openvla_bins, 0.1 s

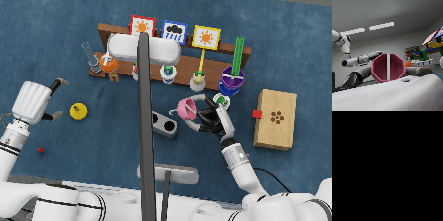R 69 3 1172, -89 -33 -32, 15 -87 47, 60, tips -3 84 137, -14 135 153, -14 79 81, -30 80 71, -46 83 61. L -295 -32 1163, 62 -7 78, 20 -95 -24, 73, tips 3 74 139, 18 141 150, 18 80 81, 34 81 71, 54 79 71. Camera 1354, 0 -26 -97

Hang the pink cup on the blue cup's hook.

135 131 136 125 141 124 41 128 128 128 128 128 128 128 128 128 128 128 128 128 128 128 128 128 128 128 128 128 212 128 128 128 128 128 128 128 128 128 128 128 128 128 128 128
